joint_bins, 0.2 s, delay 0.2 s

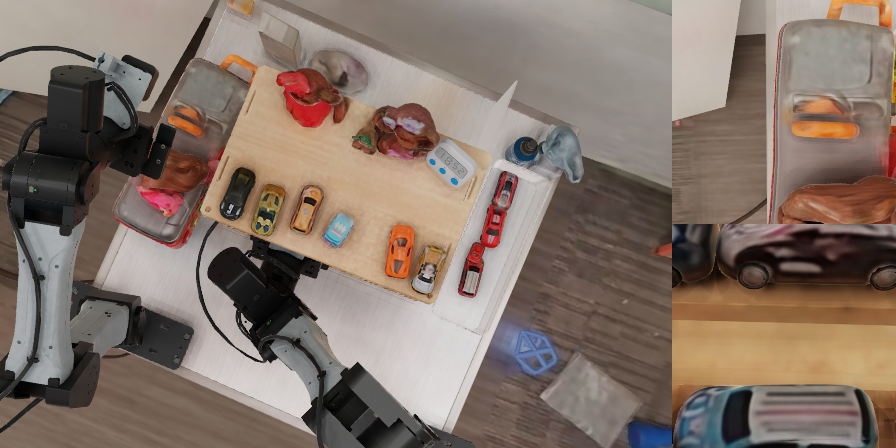R joints 66 101 41 9 52 44, 263 44 67, 88 4 -48, 5 -100 2, 77. L joints 13 76 97 -84 7 12, 274 273 313, 46 -2 -89, -1 -100 1, 97. Camera 181 -43 1567, 5 2 -100, 38 -93 0

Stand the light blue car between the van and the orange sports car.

126 130 129 131 127 126 185 128 128 128 128 128 128 254
